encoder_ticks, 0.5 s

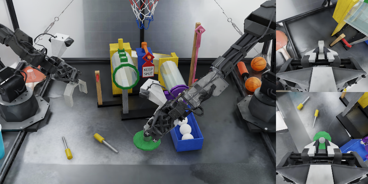R joints 33 18 15 -45 46 89, -160 -15 87, 26 52 -81, 89 -45 -1, 22. L joints -23 -34 63 48 65 -109, 72 263 134, 60 -32 -74, -45 -89 3, 16. Camera -830 7 729, 81 1 -59, 1 -100 0
2419,2247,2222,1532,2575,3057,22,1790,1666,2767,2593,2787,810,16

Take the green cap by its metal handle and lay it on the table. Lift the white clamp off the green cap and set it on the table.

2418,2281,2239,1511,2542,3096,0,1781,1724,2807,2633,2746,737,0
